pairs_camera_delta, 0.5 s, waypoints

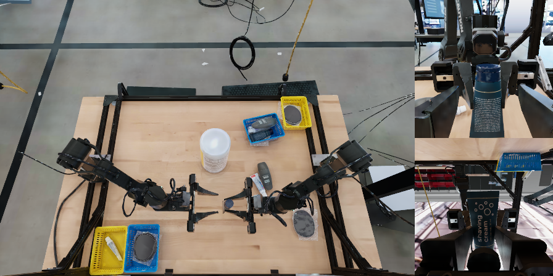R 68 227 843, -100 0 0, 0 91 -41, 31. L 24 212 812, 100 1 -1, -1 91 -41, 51. Camera 1011, 0 -41 -91

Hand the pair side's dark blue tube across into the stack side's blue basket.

R: position x=+0 y=-1 z=+1 rotation rx=+0.5 ry=+0.3 rz=-0.1 grip=-31 | L: position x=+11 y=+0 z=+2 rotation rx=-0.7 ry=+0.5 rz=+0.0 grip=-1
